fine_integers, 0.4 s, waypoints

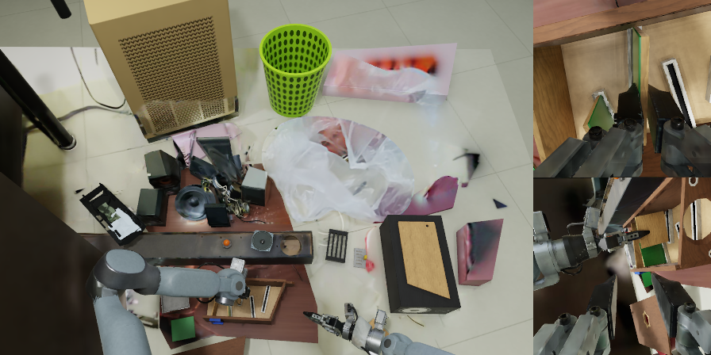R 285 -124 209, 36 88 -31, -12 -29 -95, 31. L 377 113 79, 12 -3 -99, -20 -98 0, 6. Camera 74 -16 1528, 48 3 -88, 2 -100 -2
28504,-12437,20863,-18590,3670,-2637,3076,37717,11298,7910,31060,-3139,1859,587

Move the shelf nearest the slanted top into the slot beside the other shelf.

28429,-12471,20947,-18610,3598,-2630,2982,37517,11293,7310,31143,-3157,1708,0
